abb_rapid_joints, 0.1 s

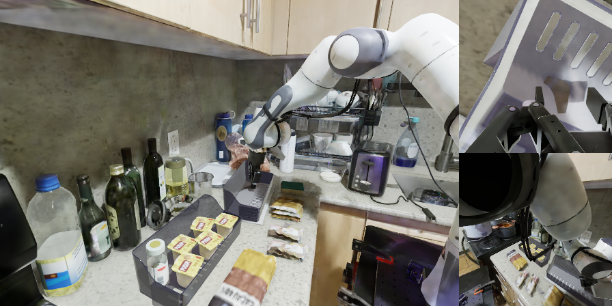R joints -25 46 -1 -96 5 151 -71, 649 -298 30, 15 -3 -99, -64 76 -13, 50. Camera 200 578 487, 52 -80 -31, -84 -55 1
MoveAbsJ [-24.6,45.7,-0.6,-96.1,4.5,150.8,-70.6], vmax, fine, tool0;
g_MoveTo 50.2;

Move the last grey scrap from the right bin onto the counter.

MoveAbsJ [-24.6,47.6,-0.5,-93.6,3.9,150.1,-71.2], vmax, fine, tool0;
g_MoveTo 50.6;
